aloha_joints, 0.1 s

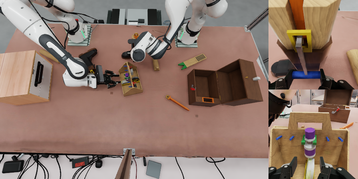R joints -12 40 40 -114 62 134 -137, 478 -90 129, -23 88 -42, 97 26 1, 52. L joints -45 30 -6 -107 -31 110 143, 228 35 114, -64 -4 -77, -5 100 -1, 58. Camera 836 32 936, -32 -1 -95, -2 100 0
[-0.789, 0.522, -0.112, -1.867, -0.534, 1.912, 2.494, 0.65, -0.214, 0.699, 0.702, -1.996, 1.081, 2.337, -2.387, 0.58]

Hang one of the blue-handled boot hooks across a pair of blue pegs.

[-0.786, 0.523, -0.111, -1.858, -0.528, 1.888, 2.484, 0.19, -0.214, 0.699, 0.702, -1.996, 1.081, 2.337, -2.387, 0.59]
